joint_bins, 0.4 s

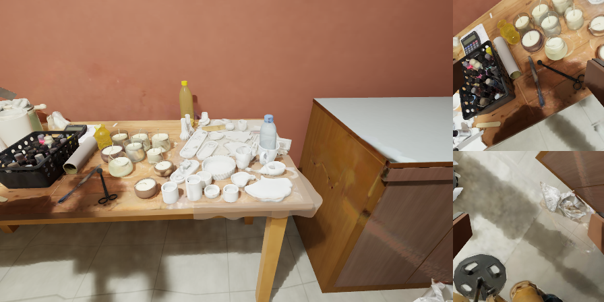R joints 95 40 -31 -93 139 120 3, 244 -538 413, 29 -2 -96, 61 -76 20, 74. L joints -21 65 -52 -111 -73 134 -36, 537 444 403, 77 0 -64, -33 -86 -40, 74. Torso joints 440. Base. Head 0 32. Camera 125 -1 513, 85 0 -53, 0 -100 0

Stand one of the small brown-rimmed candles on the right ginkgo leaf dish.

128 128 128 128 128 128 128 255 128 128 128 128 128 128 128 255 128 131 135 130 128 128
